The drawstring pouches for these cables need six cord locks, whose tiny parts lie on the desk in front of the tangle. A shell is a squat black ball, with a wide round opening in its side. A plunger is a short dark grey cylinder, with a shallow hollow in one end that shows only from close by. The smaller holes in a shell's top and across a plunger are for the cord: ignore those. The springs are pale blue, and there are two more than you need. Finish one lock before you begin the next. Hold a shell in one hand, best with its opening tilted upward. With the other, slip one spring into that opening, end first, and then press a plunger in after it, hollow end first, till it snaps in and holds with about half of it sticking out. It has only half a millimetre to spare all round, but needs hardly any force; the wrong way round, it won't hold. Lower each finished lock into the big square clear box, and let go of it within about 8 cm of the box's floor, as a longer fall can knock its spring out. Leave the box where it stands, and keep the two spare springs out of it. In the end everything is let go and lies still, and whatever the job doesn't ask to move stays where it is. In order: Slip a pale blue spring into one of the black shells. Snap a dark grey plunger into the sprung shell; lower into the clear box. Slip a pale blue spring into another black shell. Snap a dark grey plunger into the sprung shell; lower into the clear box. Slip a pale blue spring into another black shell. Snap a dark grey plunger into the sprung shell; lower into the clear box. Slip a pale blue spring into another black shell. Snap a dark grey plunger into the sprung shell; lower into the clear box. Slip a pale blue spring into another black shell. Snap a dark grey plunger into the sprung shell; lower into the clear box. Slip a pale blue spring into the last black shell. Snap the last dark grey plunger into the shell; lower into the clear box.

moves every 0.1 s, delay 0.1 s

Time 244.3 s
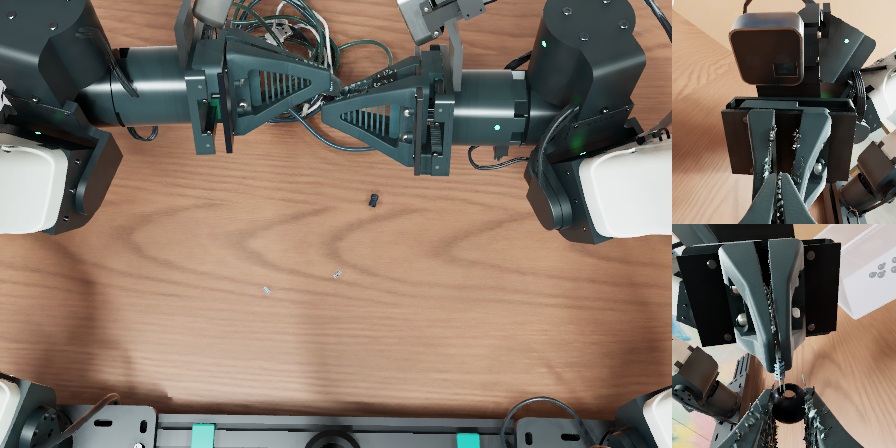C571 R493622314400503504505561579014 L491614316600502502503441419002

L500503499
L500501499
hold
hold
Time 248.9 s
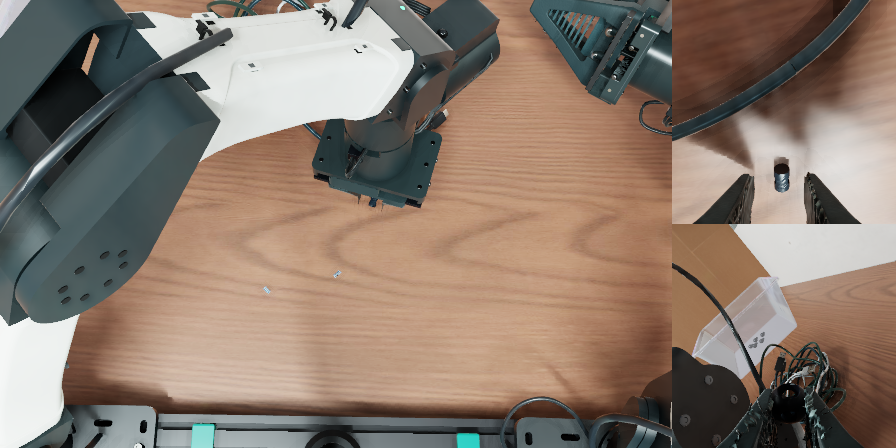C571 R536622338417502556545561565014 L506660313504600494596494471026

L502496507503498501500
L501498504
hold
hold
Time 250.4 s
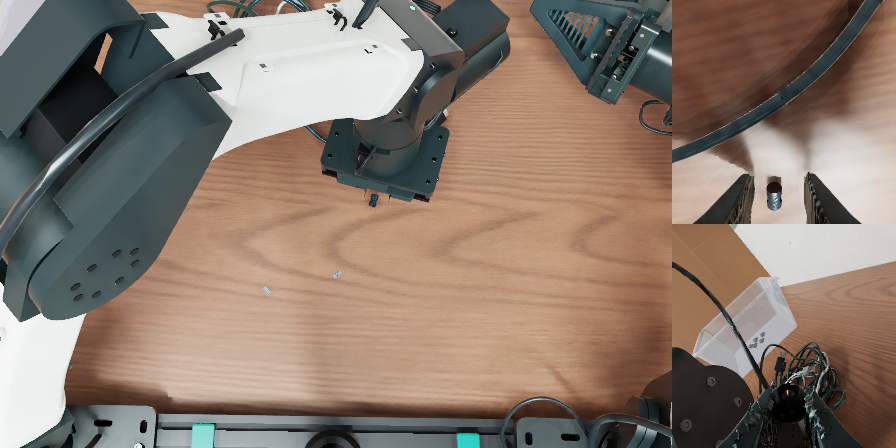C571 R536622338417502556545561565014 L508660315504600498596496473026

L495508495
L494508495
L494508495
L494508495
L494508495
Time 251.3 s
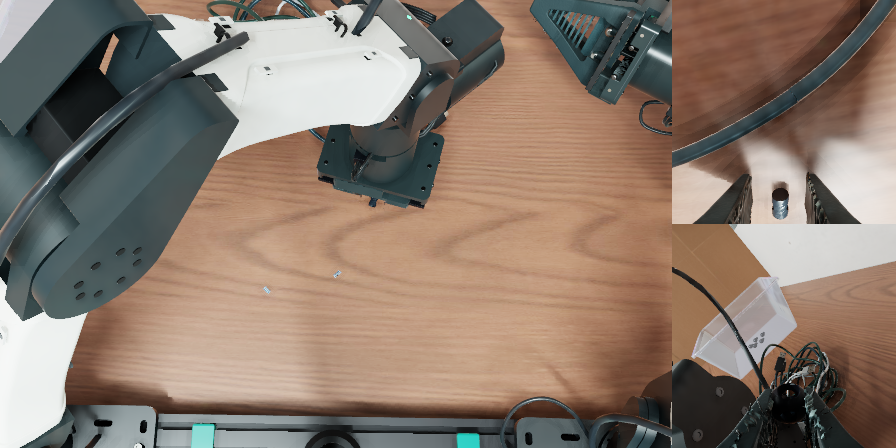C571 R536622338417502556545561565014 L507662314503600497596496473026

hold
L500500500500500500494
L501500501500500500494
L500500501500500500489
L499500501500500500489
L499500501500500500491
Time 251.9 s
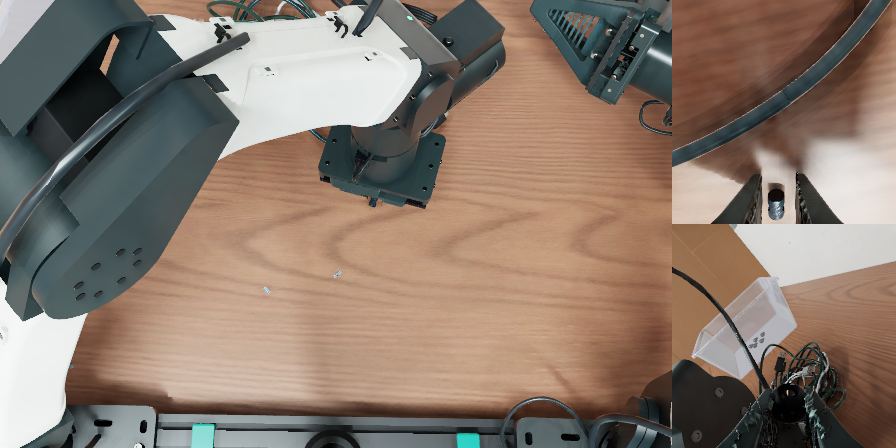C571 R536622338417502556545561565014 L507662314504600497596496473013

L499500501500500501494
L499500500500500501495
L499500501500500501495
L500495502500500499496
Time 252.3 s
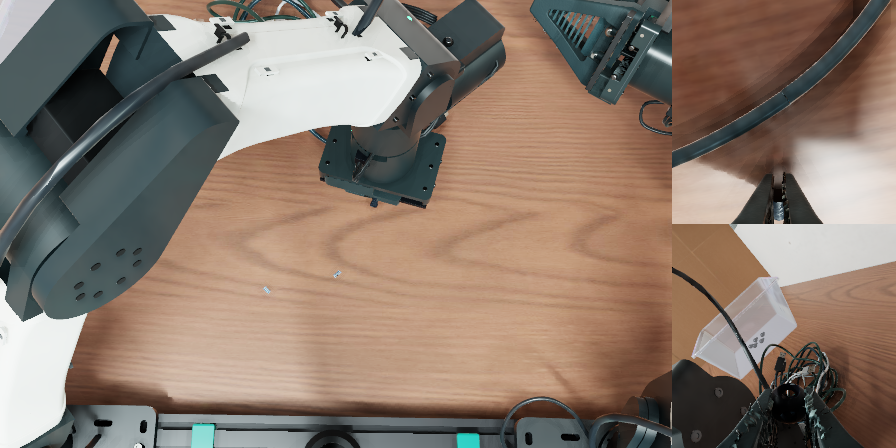C571 R536622338417502556545561565014 L507662314504600497596496473006

L501489503500499498495
L502475506499498490504
L503460509498496481500
L500444511498494467500
L500432512500494456500
R495501497500498500500 L499429508502498449500
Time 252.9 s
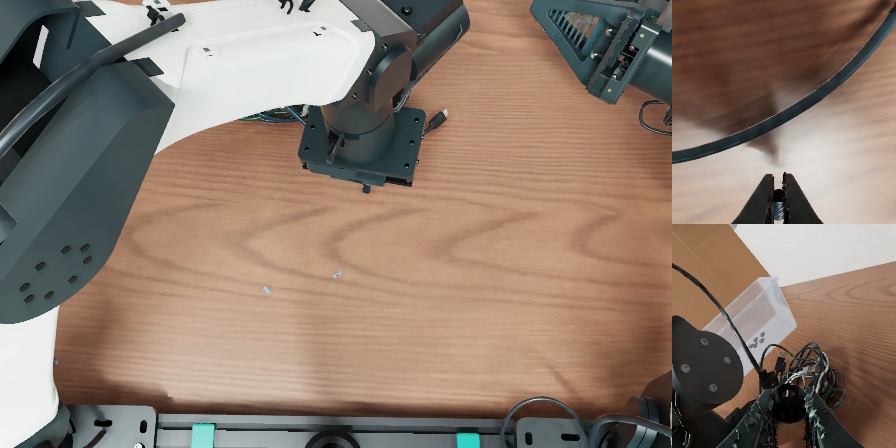C571 R536622338417502556545561565014 L504655317520598496596480480006

R490501494500496500500 L497432502503502447500
R476503484500491500500 L495434496506507447500
R463504476500486500500 L494433493509511448500
R446505465500480500500 L493431490515515450500
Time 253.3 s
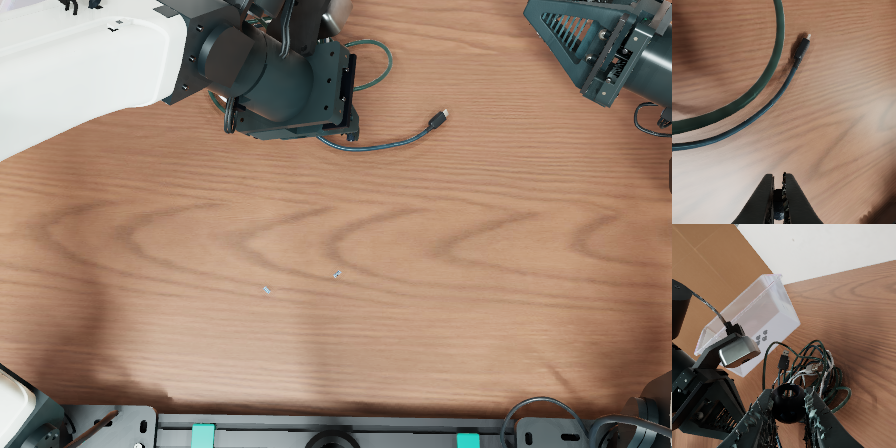C571 R533622337415502553543561567014 L497640323565575505575436483006

R438503458501476500500 L492430488519518451500
R437501455501475500500 L493434484521520457500
R440499456502475500500 L493440481521521463500
R448497462502478500500 L496450479519519472500
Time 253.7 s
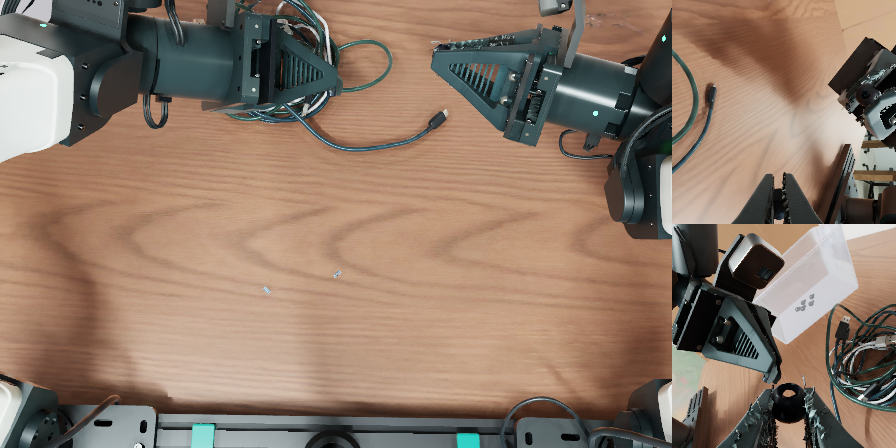C571 R513625325405503531526562574014 L492625325593537509537416462006

R455496467502481500500 L498458478516517478500
R464495475503485500500 L501468480510514485500
R469493482503488500500 L502476483506511489500
R477491492503492500500 L502482486504508493500
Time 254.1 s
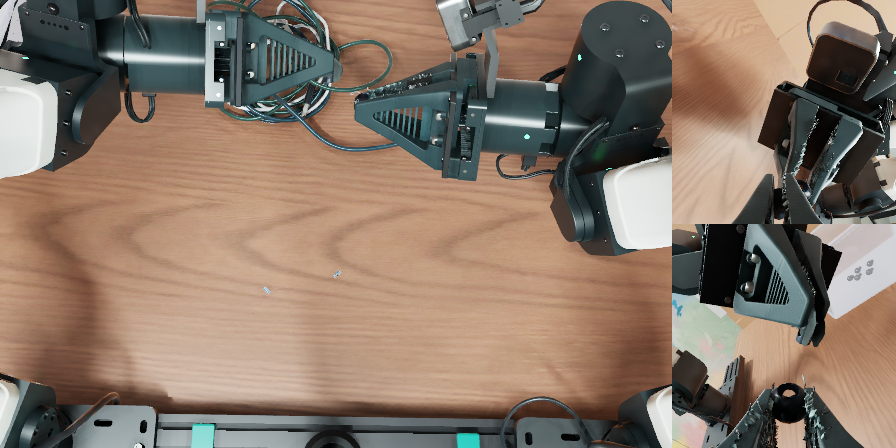C571 R498625315401503511510563577014 L492617323599516502514418444006

R483490499503495501500 L502488488501506495500
R490491502504497501500 L502490490501505496500
R493493502503498500500 L502490491501504497500
R495495502502498500500 L501492492501504498500
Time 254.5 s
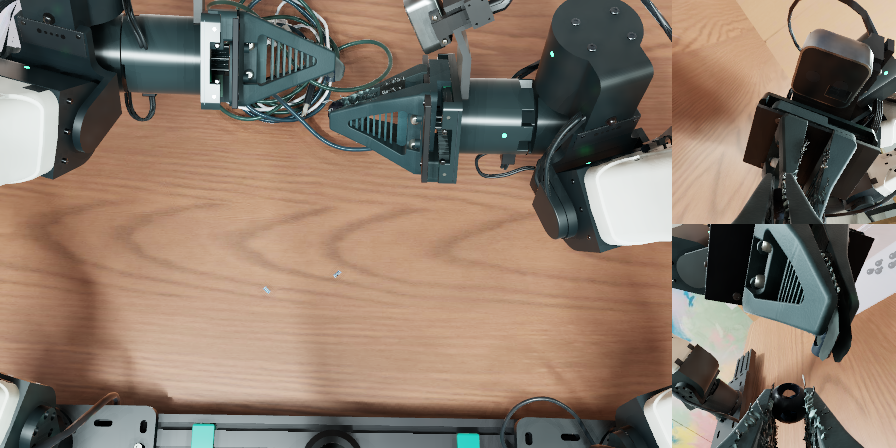C571 R494623313400503505506563578014 L492615322599512500510419443006

R495494501503498501500 L500492492501504498500
R495493501504498501500 L500492492502504498500
R495494502504499501500 L500492493502504498500
R496496501 L500492493502503498500
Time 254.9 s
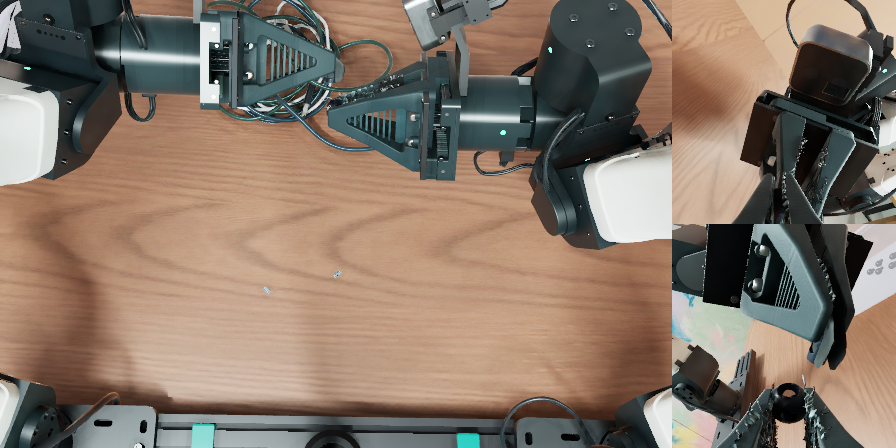C571 R494623313400503505506562578014 L492615321599511499509418443006

R497498501 L500493495502502499500
R498499501 L500494497
R499499501 L500495499
L500497500
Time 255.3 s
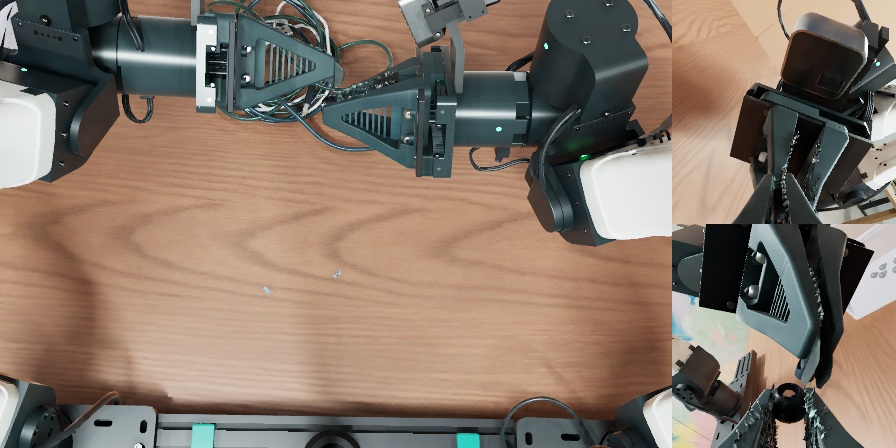C571 R493622313400502504504561579014 L492614320599510497507418443006

L500498501
hold
hold
hold
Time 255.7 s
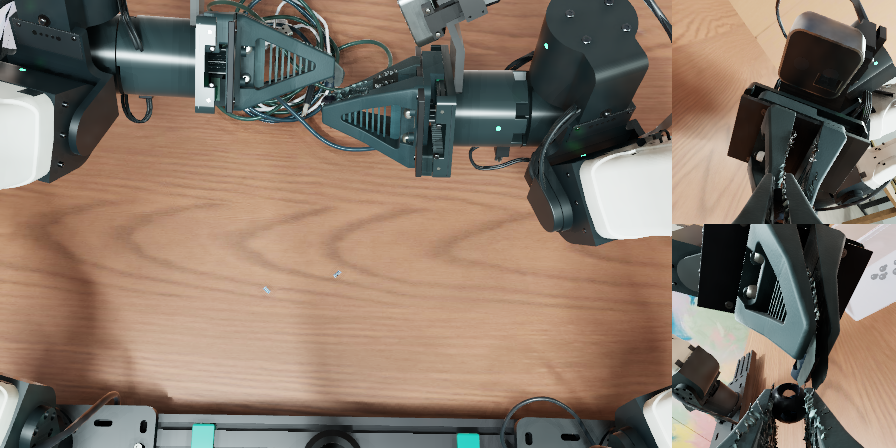C571 R493622313400502504504560580014 L492614320599510497507419442006

L500499500489499499500
L500499498476497499500
L500500497473497499500
L500501497475497499500
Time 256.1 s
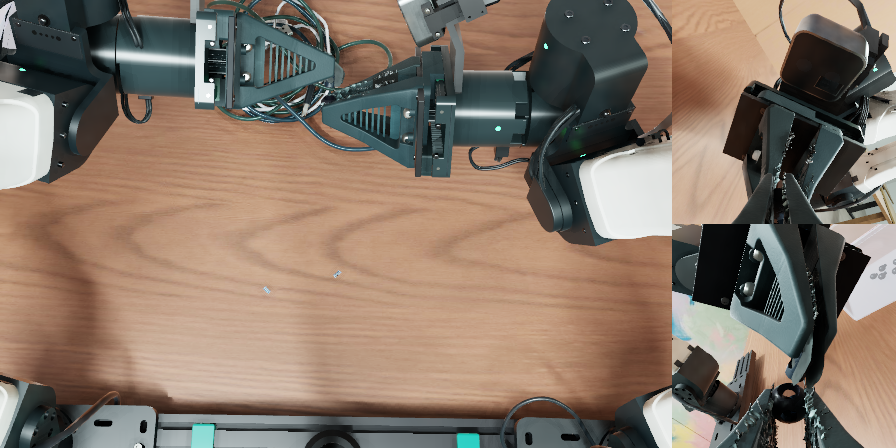C571 R493622313400502504505560580014 L492613320599510497507413451006

L500504497482498499500
L500505496488499500500
L501506496492499500500
L501506496495500500500
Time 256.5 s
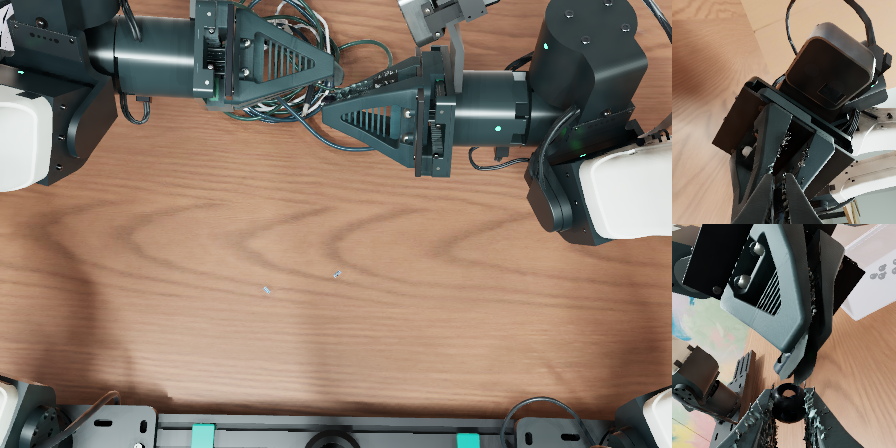C571 R493622313400502504505560580014 L492613319600509498508407464006

L501506496496500500500
L501506496497500500500
L501506496497500500500
L501507496496500500500
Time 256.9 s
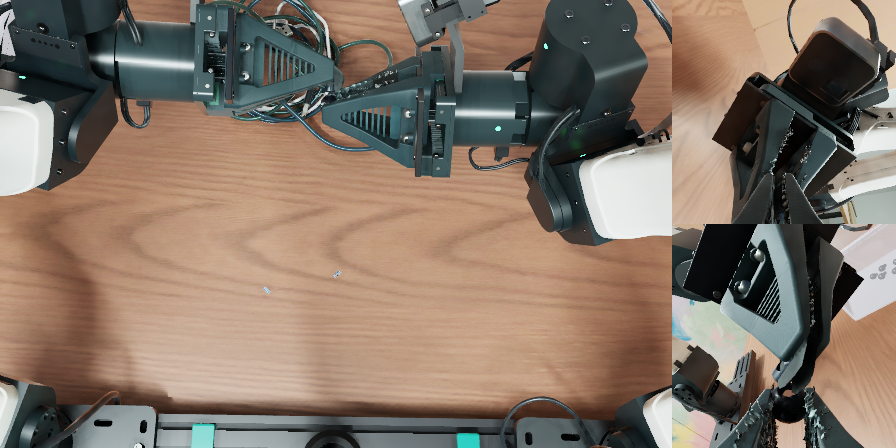C571 R493622313400502504505560580014 L492614319600509498508407465006

L500506497497500500500
L501505497497500500500
L501505498497500500500
L501505498497500500500
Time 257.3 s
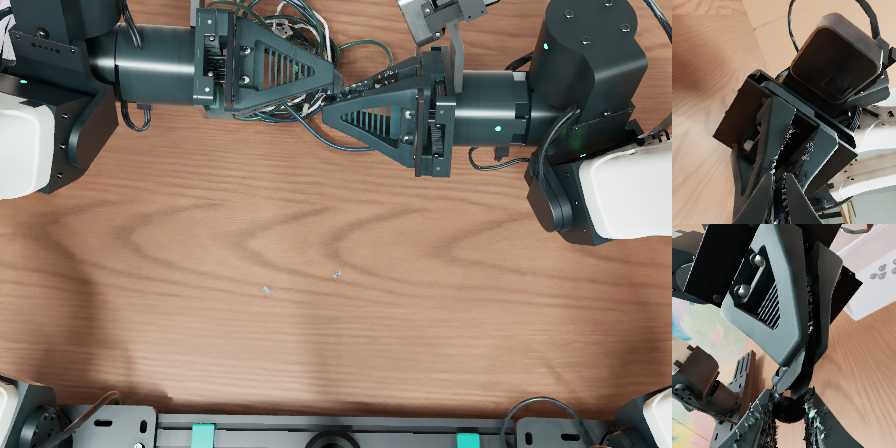C571 R493622313400502504505560580014 L492614319600509498507407465006

L501505498496500500500
L501505498497500501500
L500504499
L500503500
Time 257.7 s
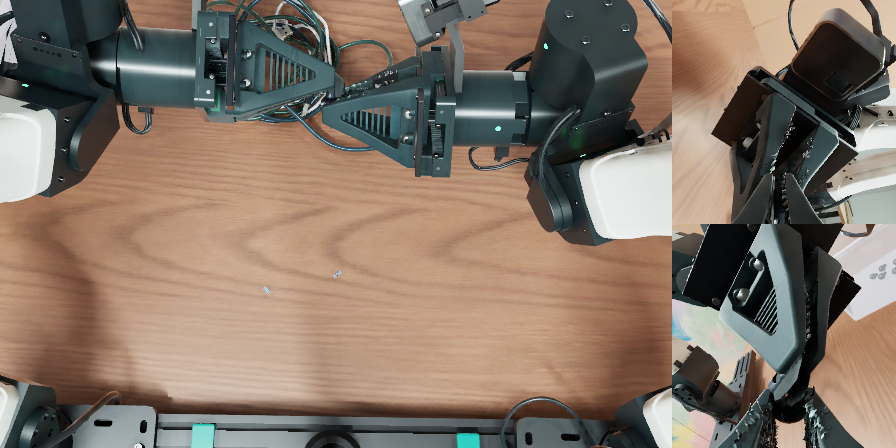C571 R493622313400502504505560580014 L492615318600509497507406467006

L500502501
L500502501
hold
hold
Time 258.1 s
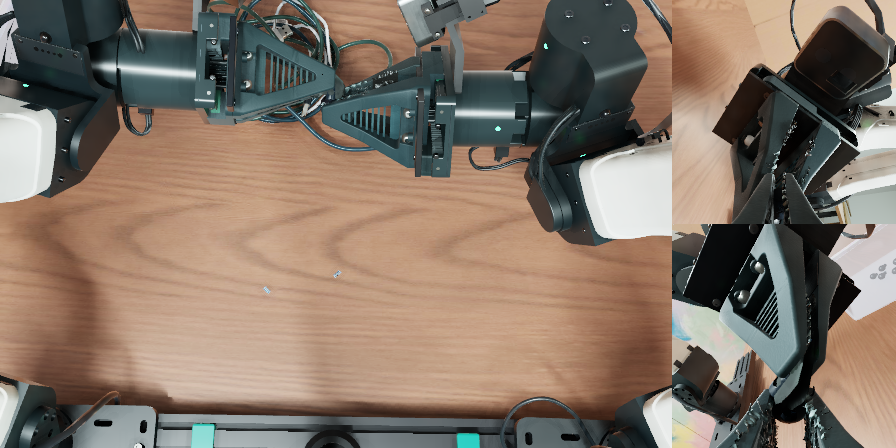C571 R493622313400502504505561579014 L492615318600509497508406468006

hold
L499502502
L499503503
L499503504
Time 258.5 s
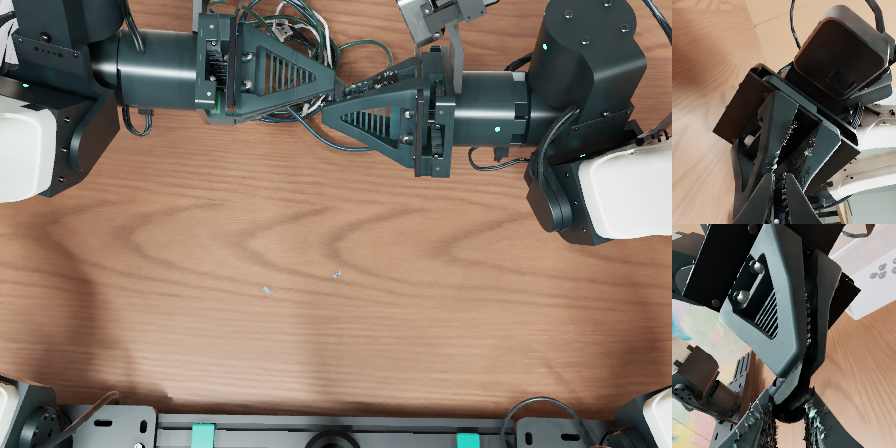C571 R493622313400502504505561579014 L492615318600509497508406467006

L499504504
L499503504501500500500
L499502503503500500500
L499502503509501500500
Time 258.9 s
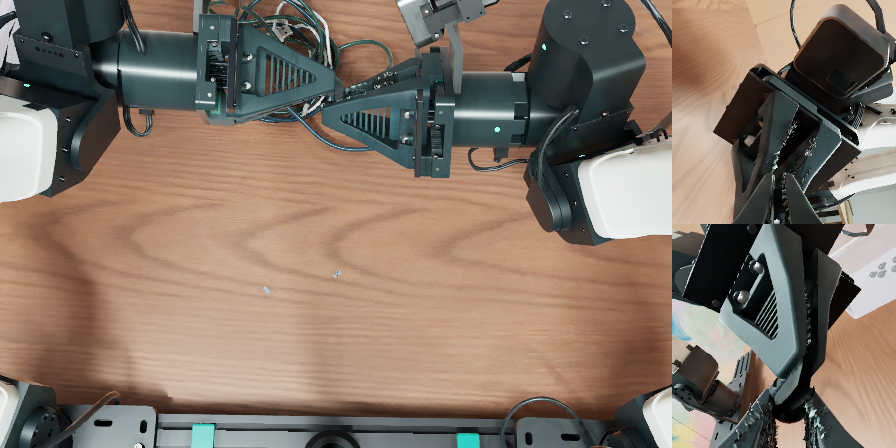C571 R493623313400502504505561579014 L492615318600509497508406467006

L500502502514501500500
L500501501519502500500
L499502500521502501500
L499502499523502501500
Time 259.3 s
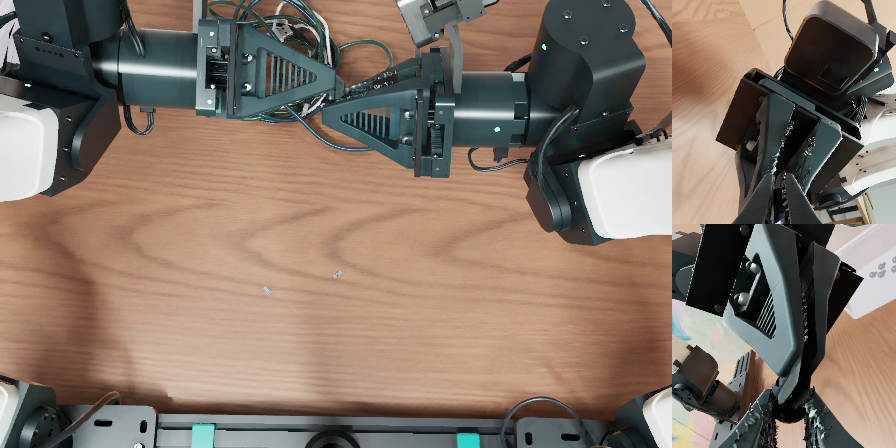C571 R493623314400502504505561579014 L492615318600509497506411454006

L499501499524502501500
L499501498523502501500
L499501497523502501500
L499500497521502501500
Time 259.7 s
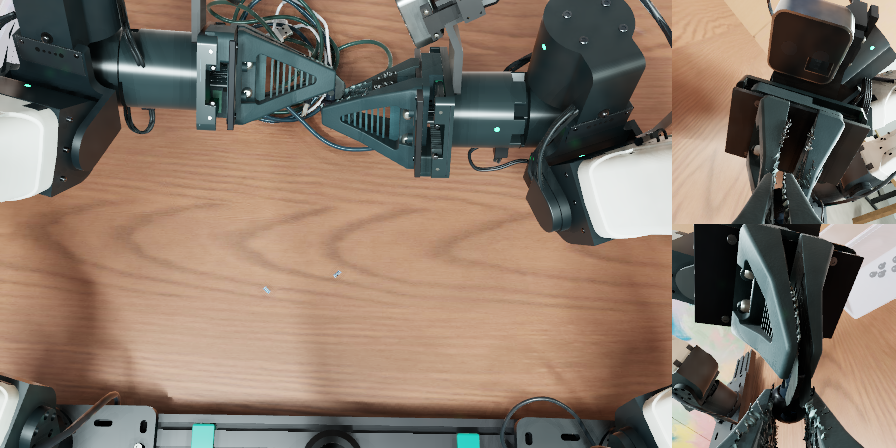C571 R493623314400502504505561579014 L492615318599510496505424435006

L499501496519502501500
L499502496515501501500
L499502495511501501500
L499503496506500501500
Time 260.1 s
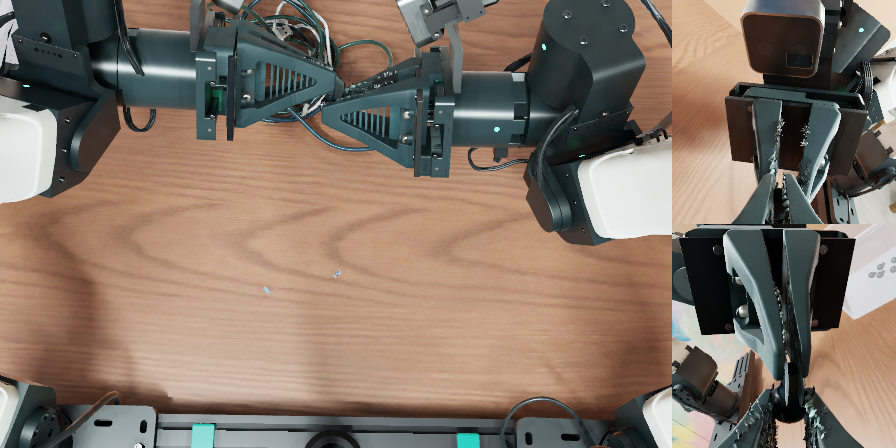C571 R493623314400502505505561579014 L492615317599510495503437422006

L499503496503500500500
L499503496
L499503497
L499504497
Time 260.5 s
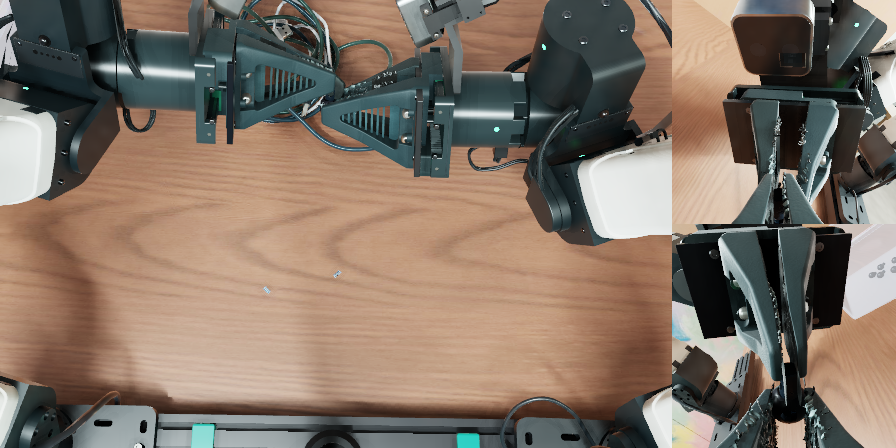C571 R493623314400502505505561579014 L492614317599510496503441419006

L500503497
L500503497
L500503498
L500503499
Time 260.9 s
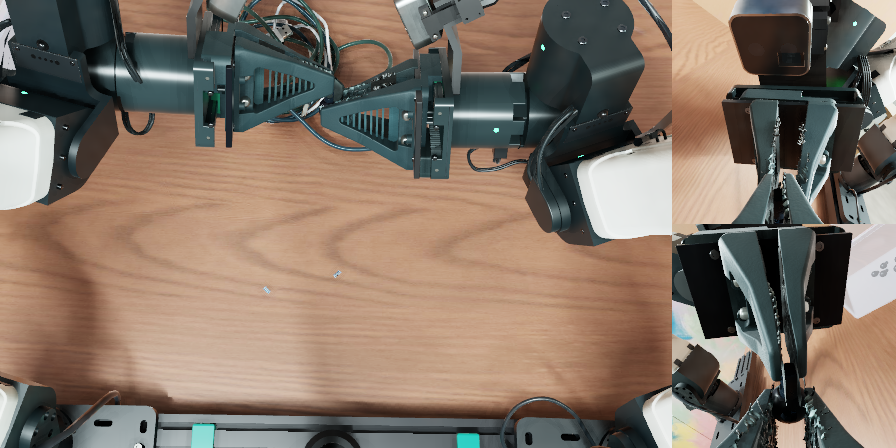C571 R493623313400502504504561579014 L492614316599510496503441419006

L500503499
hold
hold
hold
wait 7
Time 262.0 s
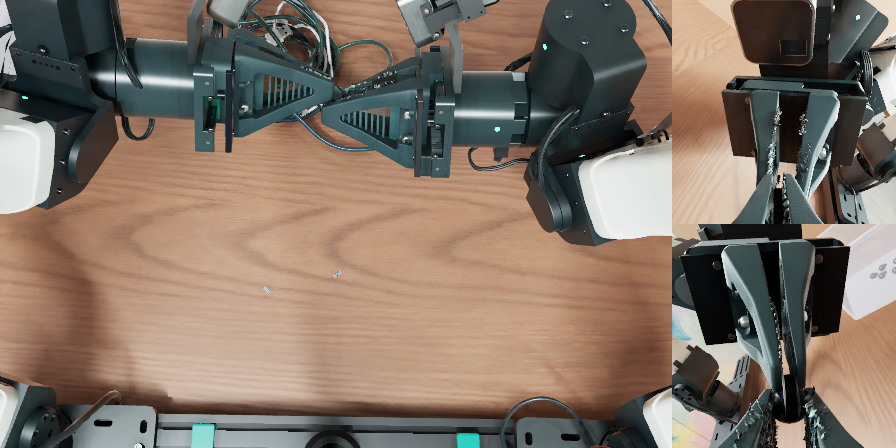C571 R493622313400502504505561579014 L491615316599511496503440420006

R500500500499500500516
R500501500500500500516
R500501500499500500510 L500498501
R500504500 L500494501503499500500
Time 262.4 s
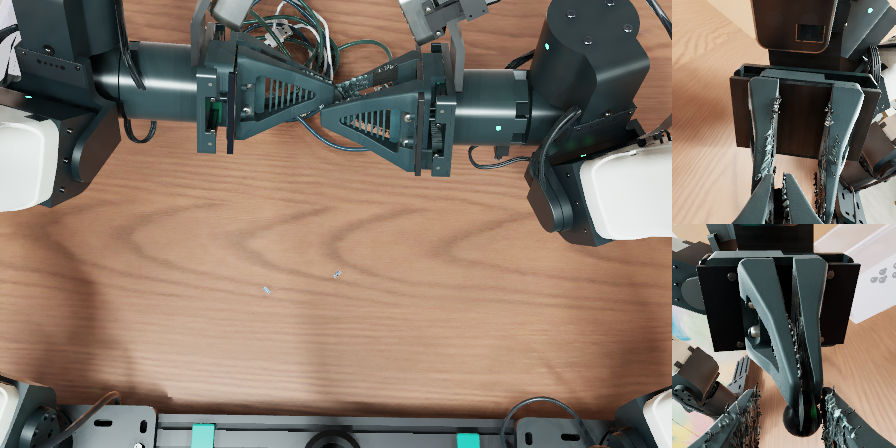C571 R493621313400501504504559581029 L492617316599511495503438422006

R501507499 L499491502503499500500
R501509497 L499489504504499499500
R506511498498501499500 L495485506505499499500
R512514499497502498500 L492484508505499499500
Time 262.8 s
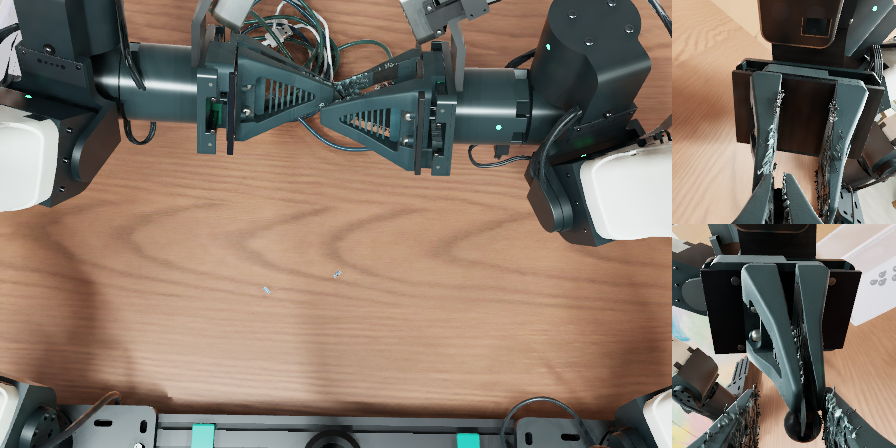C571 R493621314400501505504558581029 L492617316599512495504436423006

R526516508496507498500 L482483515506496499500
R539515517497512499500 L472481521508492499500
R544513522497515499500 L465481526508486502500
R543511522497514499500 L462483527507482505500
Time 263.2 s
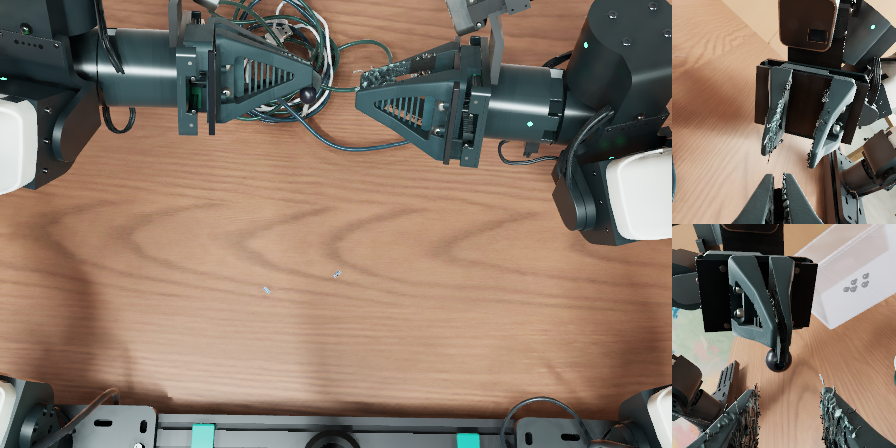C571 R502622319401501516514559579029 L486616320599513502510434426006

R535510517497512499500 L455484532508474513500
R529510513498509500500 L449487538508467520500
R520510507498506500500 L443487541509463527500
R514511503496504500500 L439489543508461532500
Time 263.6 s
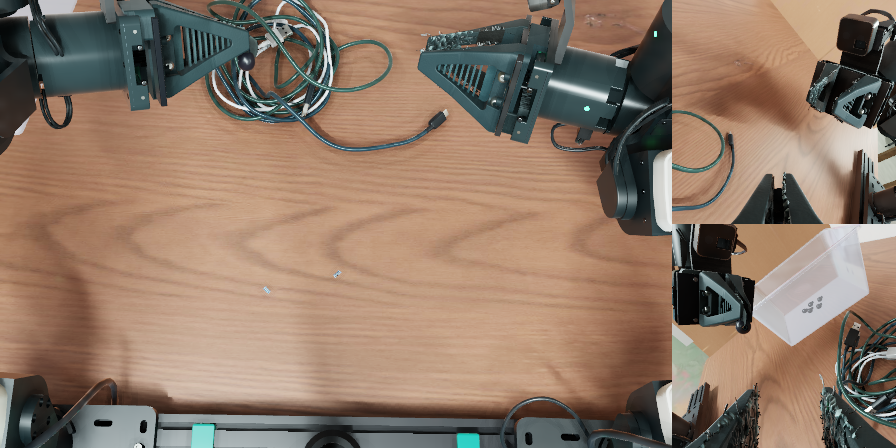C571 R513622327405501532526558577029 L474615327593527526538434435006

R507513499494501500500 L434491542505461535500
R504513497494500500500 L430492542503461538500
R502513496495499500500 L421492542501462540500
R502513496495499500500 L413492541499462541500
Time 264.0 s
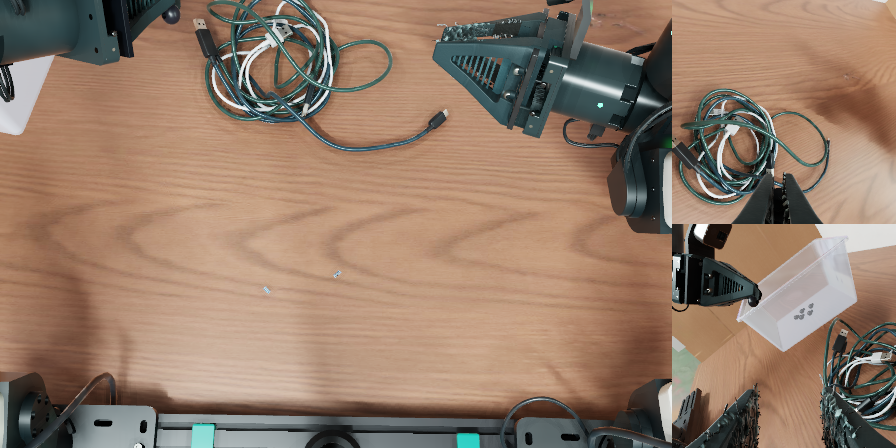C571 R516622328406501534528557577029 L459613336564556553577452458006

R502513496494499500500 L406495542495464538500
R502512496495499500500 L402500540491465534500
R501510496496499500500 L401502539490469527500
R501508496497499500500 L403501537490472520500
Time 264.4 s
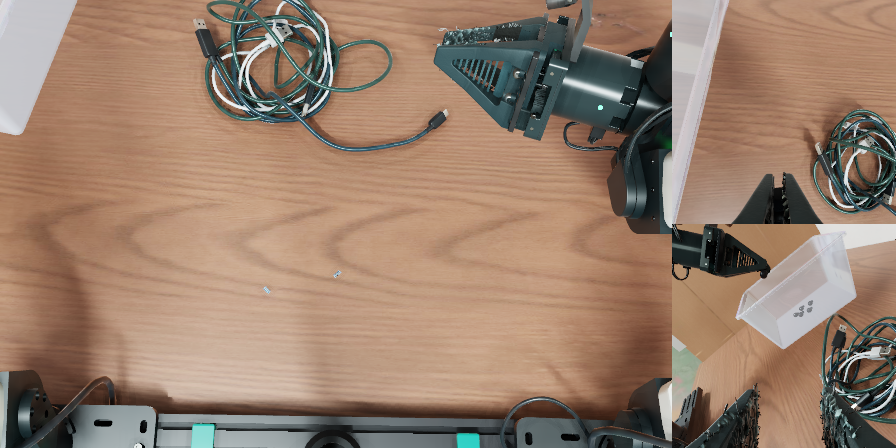C571 R516624328406501534528559576029 L437613350521576561598480491006

R500504498 L407505535491476513500
L412508534491479508500
L423516530491483504500
L433522528491486502500
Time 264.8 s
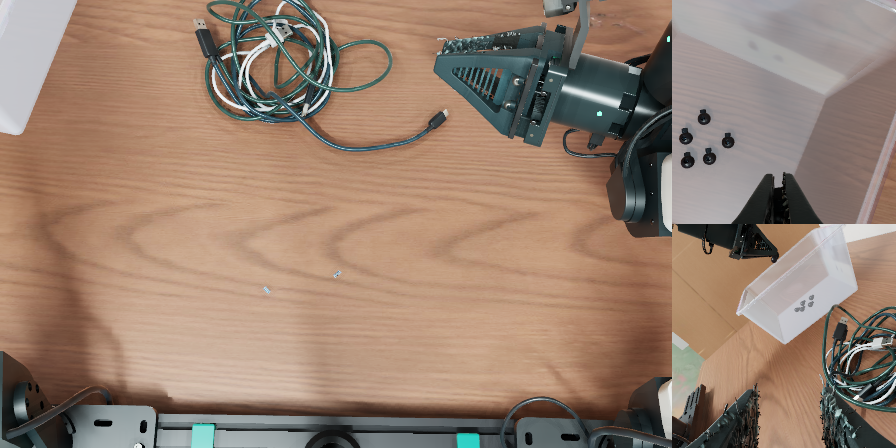C571 R516625327406502533528561575029 L410617363497585552598492518006

L452532521490490500500
L467538517490494499500
L479547512490496499500
L484553510490497498500
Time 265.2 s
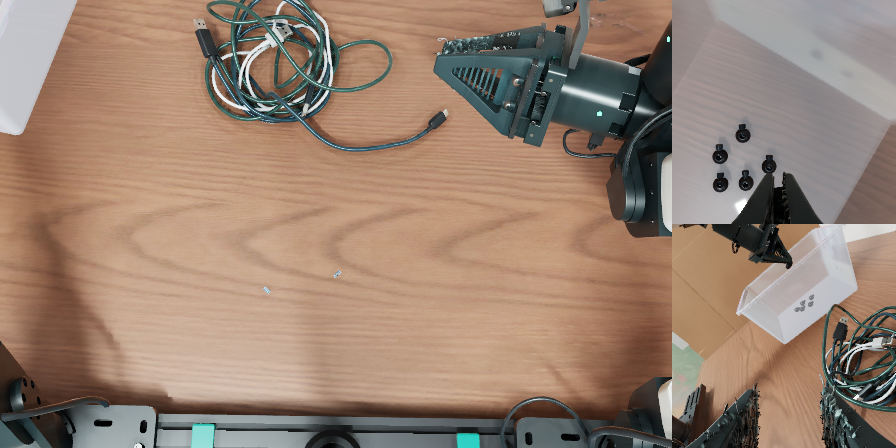C571 R516625327406502533528561575029 L398630371494591540596494528006

L485552507491498499500
L486548507493498499500
L486536506496498500500
L486527507498498501500
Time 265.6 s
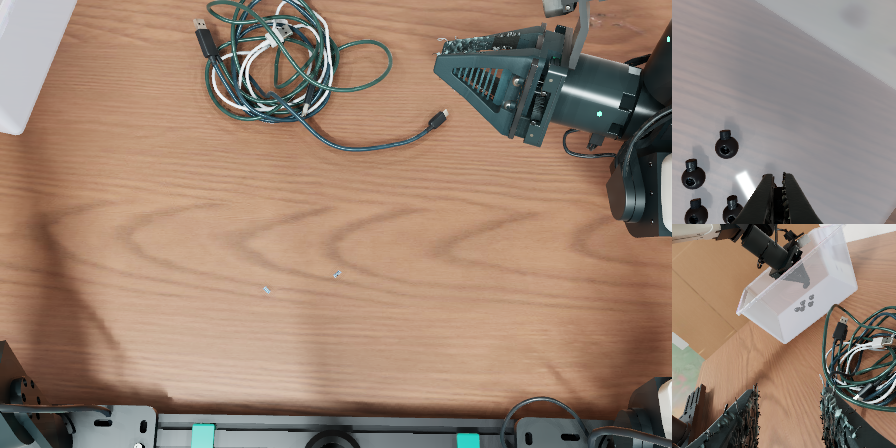C571 R516625327406502533528561575029 L397648373498596528595494529006

L487516506
L487510506
L487505504501498502500
L488502503501498502500
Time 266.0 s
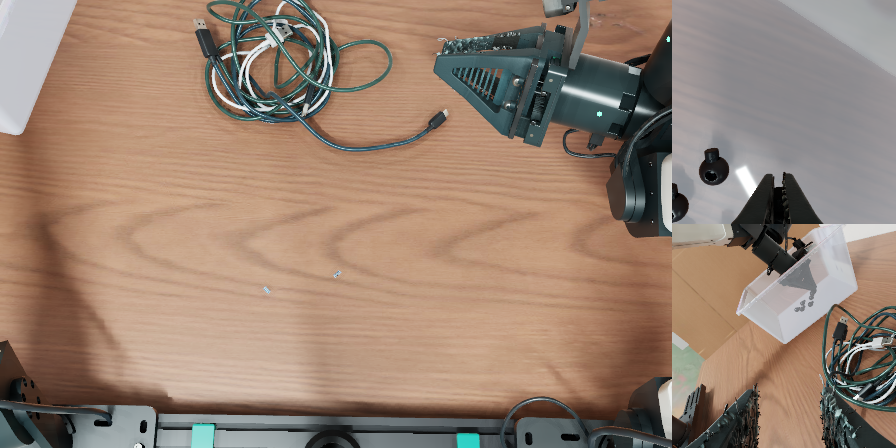C571 R516625327406502533528561575029 L397654374498597526595494529006

L488501503501498502500
L488500503501498502500
L488500503501498502500
L488501502501498502500
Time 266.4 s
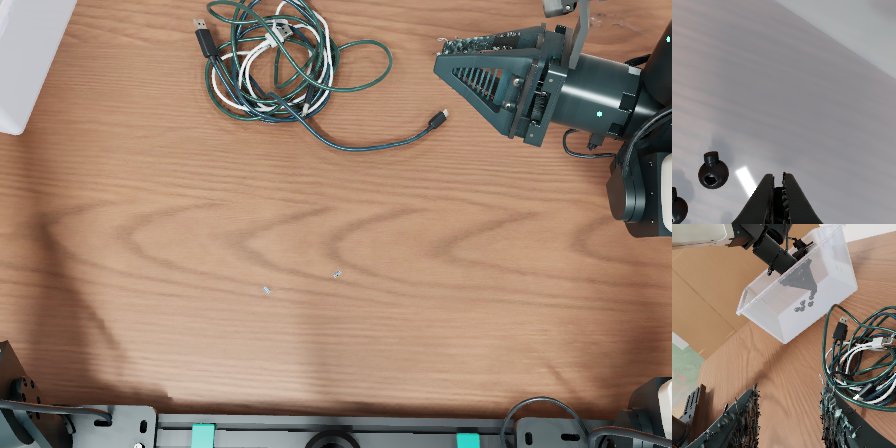C571 R516625327406502533528561575029 L396655375498596526595494529006

L490501501
L493500500
L497500501
hold
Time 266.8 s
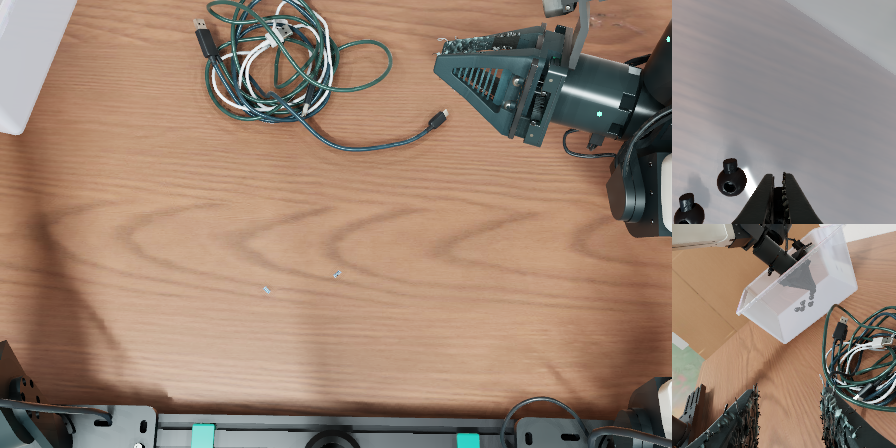C571 R516625327406502533528561575029 L394655375496596527595495531006

hold
hold
hold
L501500500500500500523
L501500500500500500523
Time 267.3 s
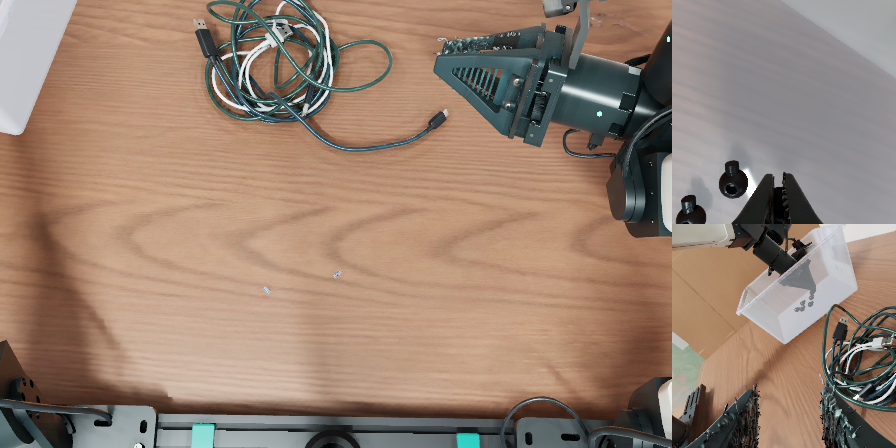C571 R516625327406502533528561575029 L393655375496596527595495531010

L500500500500500500513
hold
hold
hold
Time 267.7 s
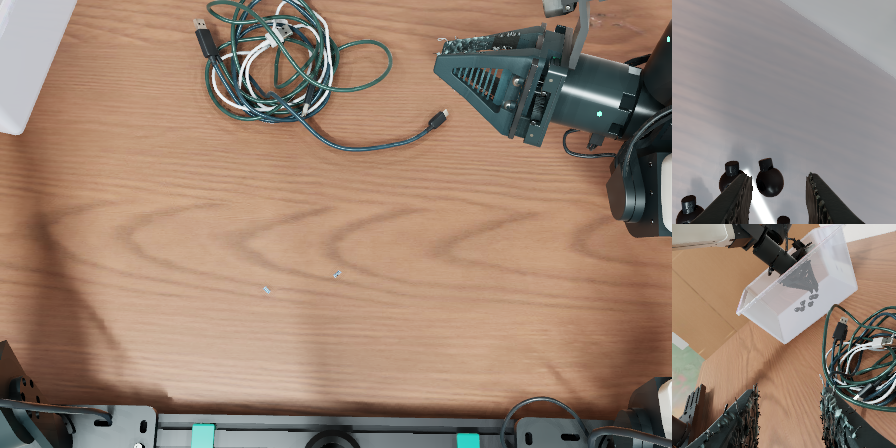C571 R516625327406502533528561575029 L393655375496596527595495531027

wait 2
L501494499
L501488499501500500500
L502470497504500501500
L502453495506500502500
L504431492510500504500
L504415490514500505500
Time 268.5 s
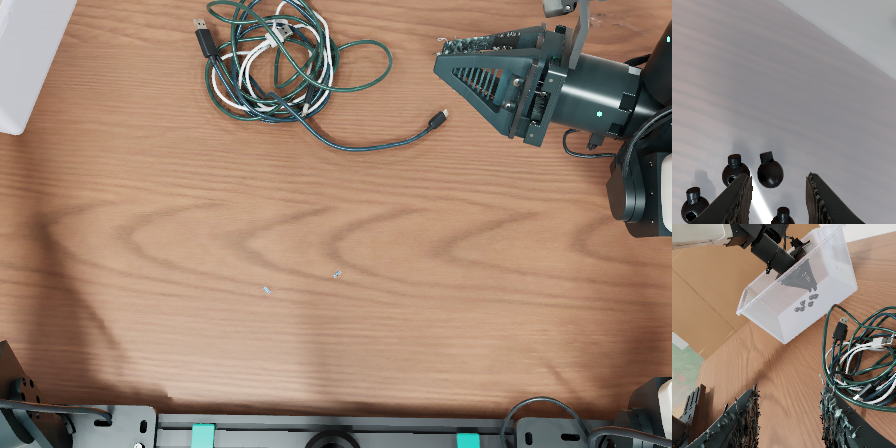C571 R516625327406502533528561575029 L394651375496596528595495531027

L505418487514500505500
L507431484512500504500
L507452482508500503533
L507464483505500502533
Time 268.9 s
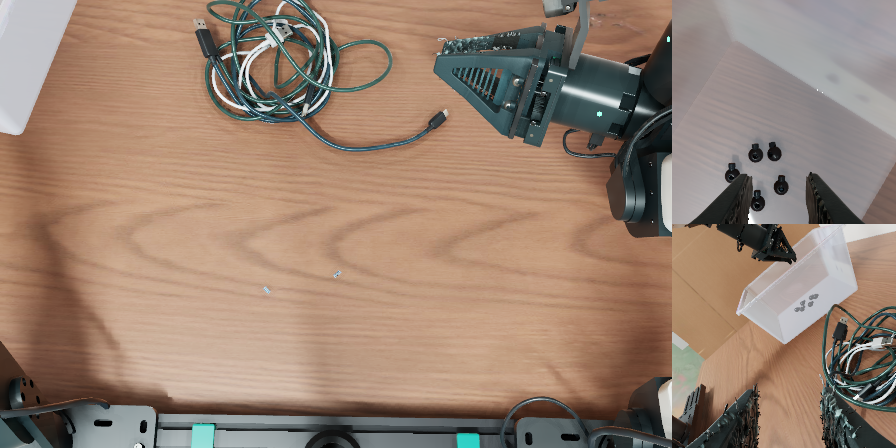C571 R516625327406502533528561575029 L394626374490589544595495530036

L506475485503500501515
L505480487503500501500
L505486488
L505489489
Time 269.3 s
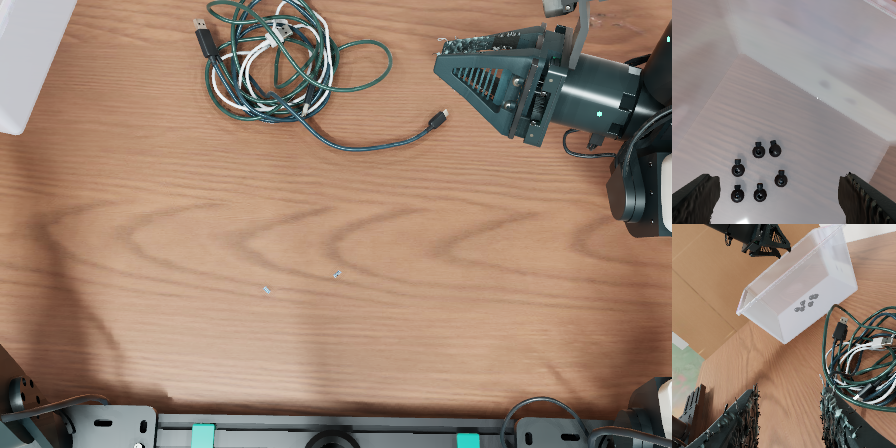C571 R516625327406502533528561575029 L395620372489587548595495530060

L504491490
L504491490
L504491490
L504490491
L503490493
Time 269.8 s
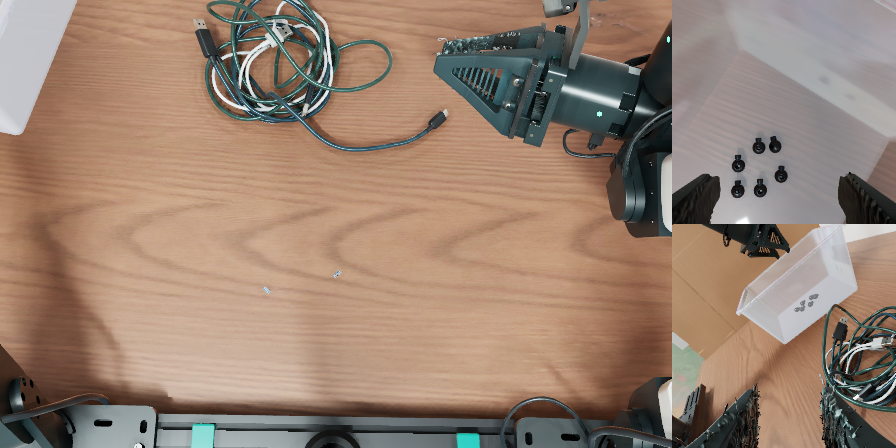C571 R516625327406502533528560575029 L395619371489587548595495530060

L502495496
L502501497
L501504498
L501503499
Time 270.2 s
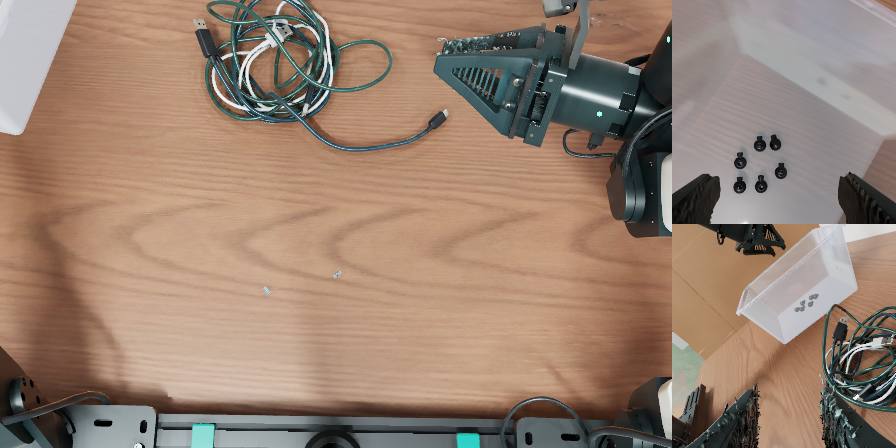C571 R516625327406502533528560575029 L395617369489586550595495530060

hold
hold
hold
hold
